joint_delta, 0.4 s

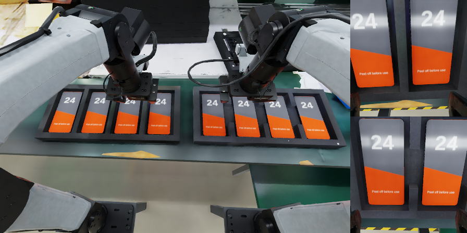R joints 13 96 81 -68 1 11, 320 -157 149, 13 1 -99, 3 -100 0, 89. L joints -18 97 82 -69 -1 -17, 312 132 142, 9 -1 -100, -2 -100 1, 82. Camera 59 8 561, 43 3 -90, 4 -100 -1

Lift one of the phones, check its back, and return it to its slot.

R559658505575488568499 L440667535566511415501
